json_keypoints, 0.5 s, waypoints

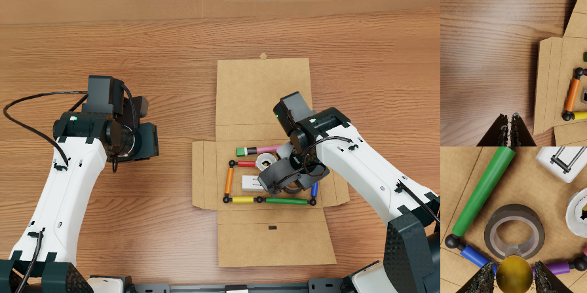R 261 -138 79, -1 -1 -100, 85 53 -1, 24. L 307 182 150, 23 -30 -93, 1 -95 31, 1. Camera 20 33 895, 36 0 -93, -3 -100 -1
{"right": {"points": [262.3, -137.0, 198.8, 241.9, -149.7, 79.1, 279.5, -126.0, 78.5]}, "left": {"points": [279.8, 217.1, 261.0, 307.4, 171.3, 153.0, 307.1, 191.8, 146.5]}}

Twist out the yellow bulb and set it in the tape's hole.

{"right": {"points": [258.0, -146.2, 167.8, 239.5, -155.6, 48.4, 268.7, -137.6, 47.4]}, "left": {"points": [280.0, 217.2, 261.0, 307.4, 172.1, 152.8, 307.1, 191.4, 146.6]}}
